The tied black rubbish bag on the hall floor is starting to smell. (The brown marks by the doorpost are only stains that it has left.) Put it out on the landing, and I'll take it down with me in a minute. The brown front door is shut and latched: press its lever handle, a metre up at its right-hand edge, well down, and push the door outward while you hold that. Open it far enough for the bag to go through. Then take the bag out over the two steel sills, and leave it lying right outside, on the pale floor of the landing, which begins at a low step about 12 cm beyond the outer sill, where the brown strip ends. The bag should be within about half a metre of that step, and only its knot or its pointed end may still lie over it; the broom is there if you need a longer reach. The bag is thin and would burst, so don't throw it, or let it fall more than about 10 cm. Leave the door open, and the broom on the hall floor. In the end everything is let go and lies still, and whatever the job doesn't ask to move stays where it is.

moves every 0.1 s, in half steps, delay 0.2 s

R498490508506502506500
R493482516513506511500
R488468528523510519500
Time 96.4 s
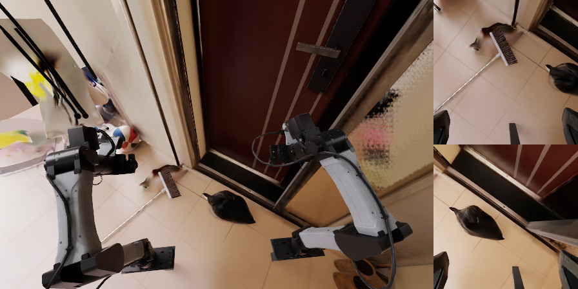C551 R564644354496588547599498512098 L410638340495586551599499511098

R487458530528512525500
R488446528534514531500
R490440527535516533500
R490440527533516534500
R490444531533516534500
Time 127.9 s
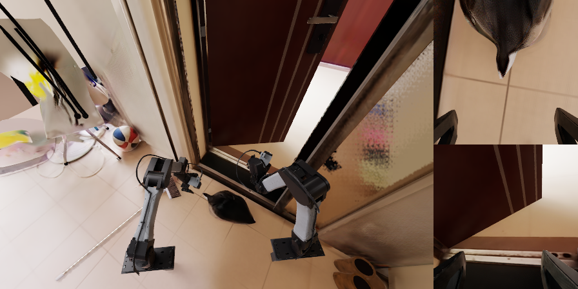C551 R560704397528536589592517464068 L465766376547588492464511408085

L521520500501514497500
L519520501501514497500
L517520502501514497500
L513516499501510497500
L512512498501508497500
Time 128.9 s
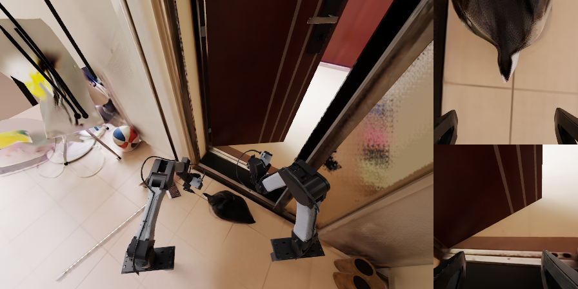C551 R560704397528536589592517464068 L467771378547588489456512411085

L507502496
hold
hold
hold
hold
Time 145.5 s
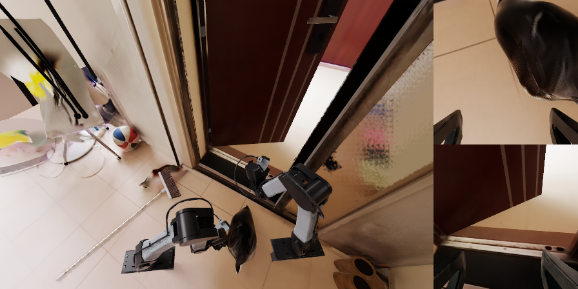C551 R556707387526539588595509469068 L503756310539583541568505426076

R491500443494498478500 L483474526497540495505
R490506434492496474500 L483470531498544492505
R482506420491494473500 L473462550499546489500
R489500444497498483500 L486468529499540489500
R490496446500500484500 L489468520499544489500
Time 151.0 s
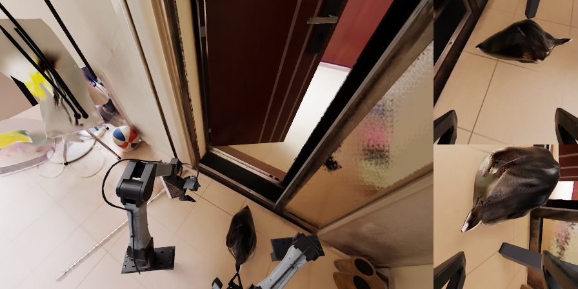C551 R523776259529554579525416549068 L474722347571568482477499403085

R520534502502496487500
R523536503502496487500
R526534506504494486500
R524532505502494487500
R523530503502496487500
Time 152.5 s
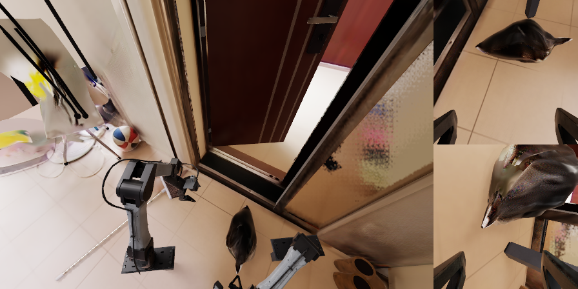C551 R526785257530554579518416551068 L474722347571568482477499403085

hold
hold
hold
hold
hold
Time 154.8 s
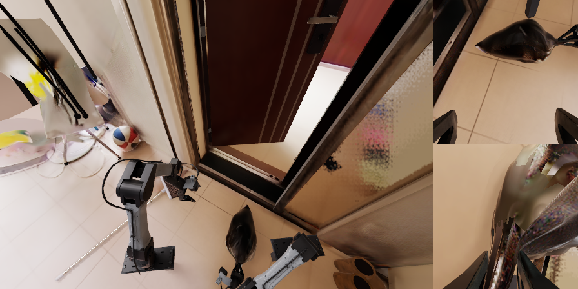C551 R531803274523552582509415552026 L474722347571568482477499403085

R500504512501500502475
R502504512501500502476
R501482511
R501460506503502501490
R494430497503504501490
R482402485504504502490
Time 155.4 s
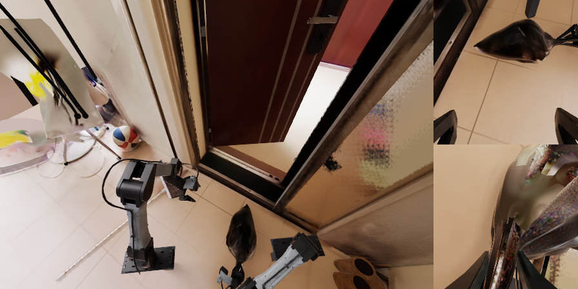C551 R532803276522552583508415551025 L474722347571568482477499403085

R469380478506500506490
R461372476507496508490
R465380483508496507490
R474394487510496506490
R480424493509496504490
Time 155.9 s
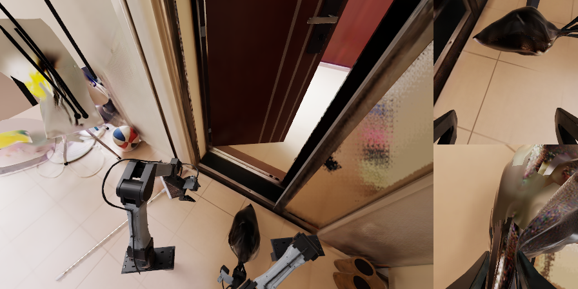C551 R533789275527551582508414551024 L474722347571568482477499403085

R484446496507494505490
R484460496506494506490
R481460495506494506490
R476462491506494506490
R476462491504494507490
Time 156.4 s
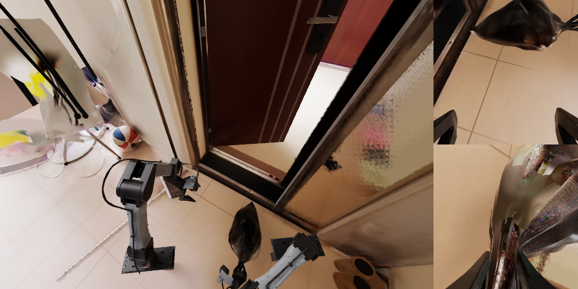C551 R533783275528549582508413549024 L474722347571568482477499403085

R477468492504494507490
R484478496504494507490
R494488501505496501490
R501496506
R503500505
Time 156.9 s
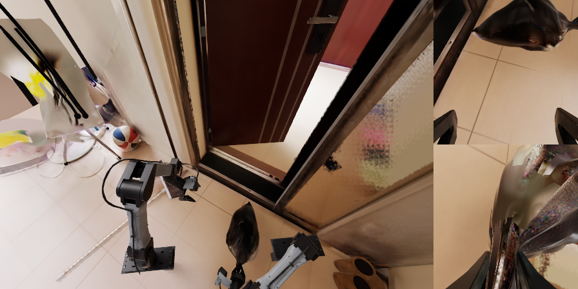C551 R530778273524549583510413548024 L474722347571568482477499403085

R502504503
R504506502
R503504501
R503504501
R503504501
R503504501
R501504502
R503504501
R504504502
R505504504
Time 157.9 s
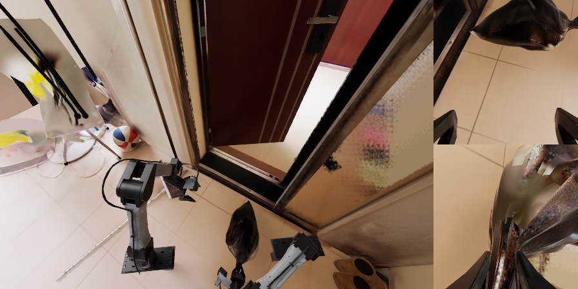C551 R530777273524548584509412547024 L474722347571568482477499403085

R505504504
R505504504
R504504502
R504504502
R504502502
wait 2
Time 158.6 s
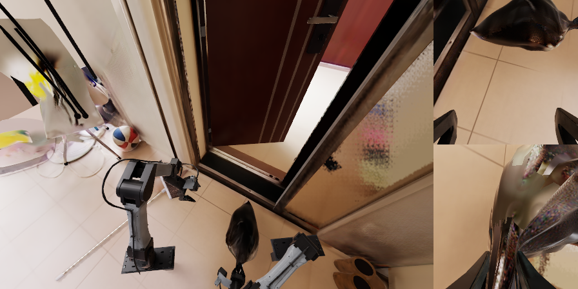C551 R530778274524548584509412547024 L474722347571568482477499403085

hold
R508498530
R515498558
R511494551
R502478556500500500490
R489478557499498505490
R485476566497496506490
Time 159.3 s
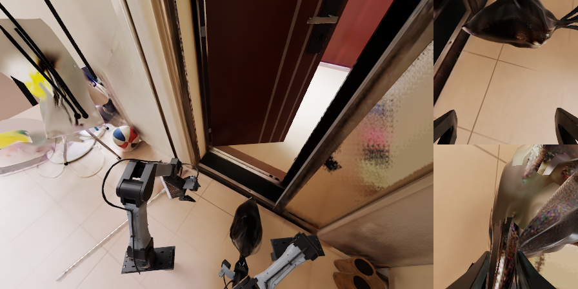C551 R536780282528546584508412546024 L474722347571568482477499403085

R481472552499494505490
R483472556500494504490
R484476560500492504490
R483476572501492506490
R483472558502492503490
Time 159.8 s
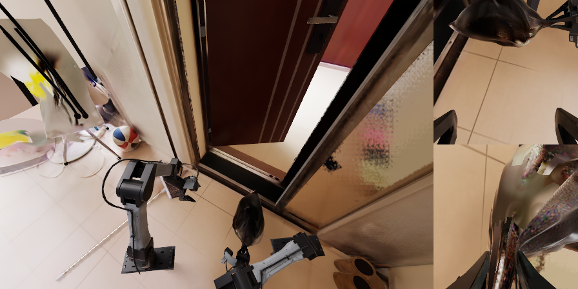C551 R539780295529548583510412547024 L474722347571568482477499403085

R485470562504492502490
R481472568503490505490
R481474580503490505490
R481468564505490501490
R485466566506488499490
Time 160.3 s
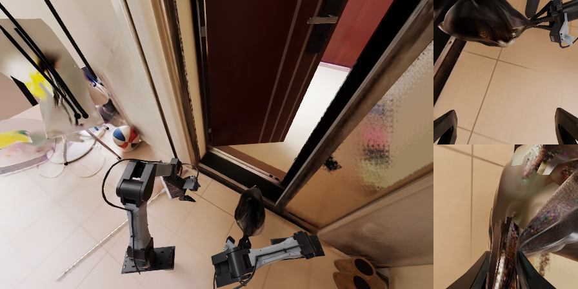C551 R542780308531550581513414549024 L474722347571568482477499403085

R483468574508488502490
R481468584508490502490
R492464595511490499490
R497462596511488496490
R496458590512488493490
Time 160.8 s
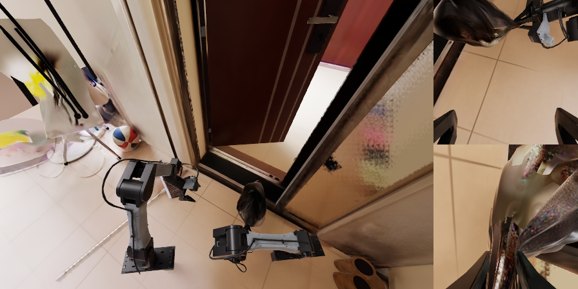C551 R546781322532553578517415550024 L474722347571568482477499403085

R496454594515488489490
R495452597515488489490
R497452596516490488490
R504450599516490484490
R506450603517492486490
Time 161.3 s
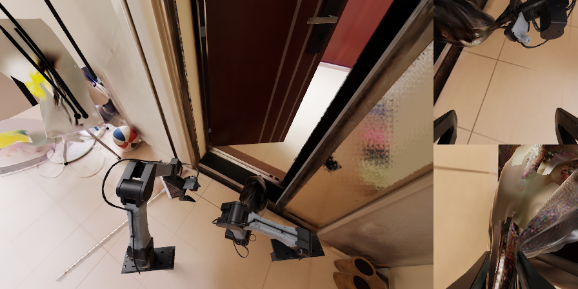C551 R551783337532556577520417552024 L474722347571568482477499403085

R510454598515494482490
R521458594513496479490
R523464593512498481490
R523470588510498485490
R530478584507500484490
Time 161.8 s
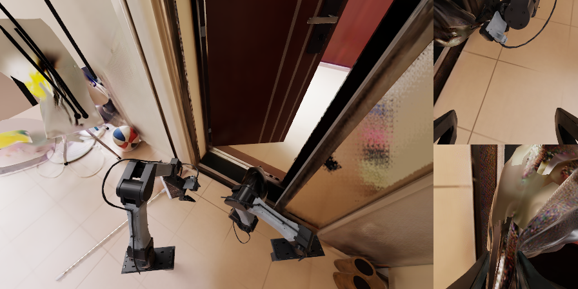C551 R553780354531553579520415550023 L474722347571568482477499403085

R524482590507500489490
R519480598510502494490
R518480600512502498490
R523480600512502498490
R525480601513502499490
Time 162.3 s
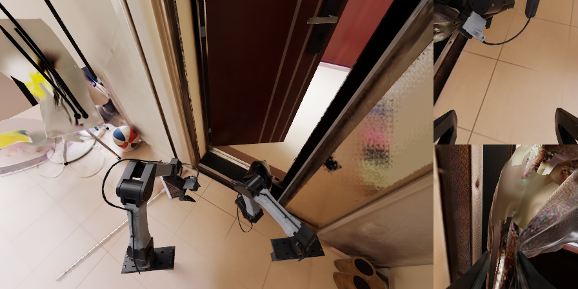C551 R562781368537553577515415551023 L474722347571568482477499403085

R513478580513500499490
R512476585514502501490
R517476594515502503490
R519476609516502504490
R517472590516504504490
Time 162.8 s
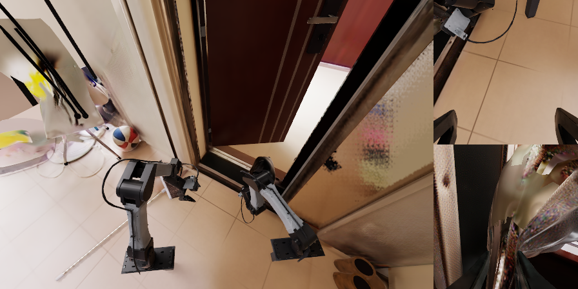C551 R570783380540553575515416552023 L474722347571568482477499403085

R517474587515504503490
R520476595516504504490
R521476610517502506490
R516466597519502505490
R521466597521504504490
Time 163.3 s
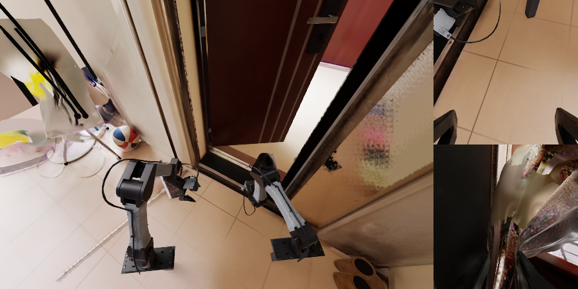C551 R577786392543554572516417553023 L474722347571568482477499403085

R523470600519504505490
R522472603519504505490
R534470607520506507490
R540470611522508506490
R529466599522506506490
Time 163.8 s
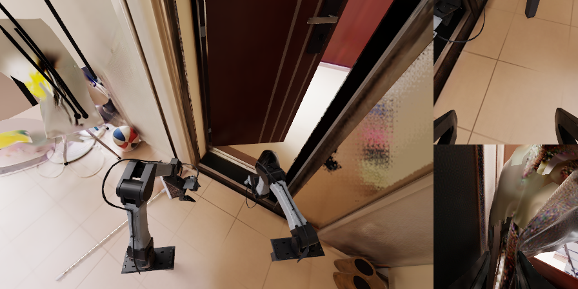C551 R585790403546556569519418553023 L474722347571568482477499403085

R531466599522506506490
R534466605522506506490
R525462601523504508490
R534458605525506507490
R538460612524508505490
